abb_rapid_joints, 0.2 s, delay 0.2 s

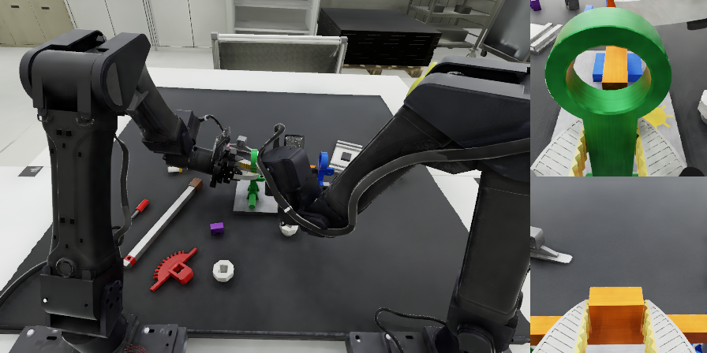R joints 55 107 38 44 51 21, 346 -19 128, 97 -1 -26, -1 -100 0, 25. L joints -3 122 60 -2 73 64, 360 64 90, 3 -97 -26, -100 -2 -1, 22. Camera -155 38 522, 76 -1 -65, 2 -100 4
T_ROB_R: MoveAbsJ [54.8,107.3,37.8,43.7,51.4,20.7], vmax, fine, tool0;
T_ROB_R: g_MoveTo 25.4;
T_ROB_L: MoveAbsJ [-3.3,121.8,59.6,-2.3,73.1,63.6], vmax, fine, tool0;
T_ROB_L: g_MoveTo 21.9;

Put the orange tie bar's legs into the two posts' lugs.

T_ROB_R: MoveAbsJ [55.1,108.0,38.1,43.9,51.9,21.0], vmax, fine, tool0;
T_ROB_R: g_MoveTo 0.0;
T_ROB_L: g_MoveTo 20.4;
